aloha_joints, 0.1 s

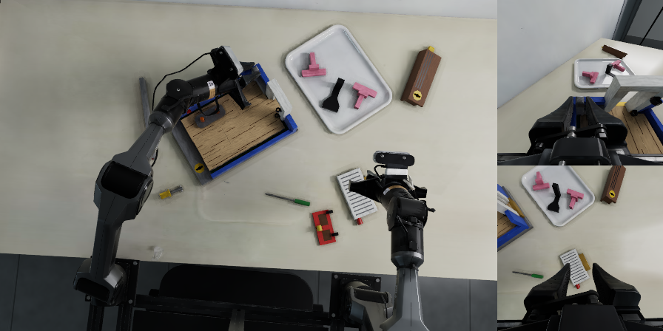R joints -5 74 -47 2 46 -5, 281 -319 156, 40 0 -92, -2 -100 0, 41. L joints -18 137 -99 92 -34 -74, 538 -6 97, 49 -73 -47, -83 -56 0, 24. Camera 127 -26 1315, 14 1 -99, 7 -100 0
[-0.315, 2.393, -1.720, 1.611, -0.586, -1.298, 0.24, -0.082, 1.288, -0.813, 0.038, 0.805, -0.088, 0.41]

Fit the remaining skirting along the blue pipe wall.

[-0.312, 2.385, -1.709, 1.614, -0.591, -1.300, 0.25, -0.082, 1.288, -0.813, 0.038, 0.805, -0.088, 0.42]
